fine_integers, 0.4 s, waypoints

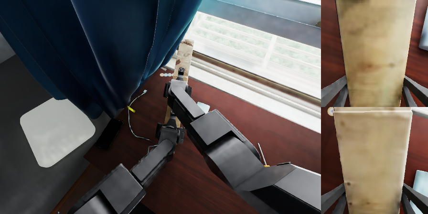R 636 -42 87, 45 -9 -89, -20 -98 0, 78. L 459 -8 29, 45 -9 -89, -19 -98 0, 78. Base. Camera 217 24 684, 50 3 -87, 2 -100 -2
63609,-4240,8708,29997,-3017,7202,7835,45921,-825,2876,29990,-2888,7234,7837,0,0,0

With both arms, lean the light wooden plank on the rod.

63763,-4302,8791,29986,-3031,7199,6010,46087,-890,2956,29979,-2902,7230,6008,0,0,-4
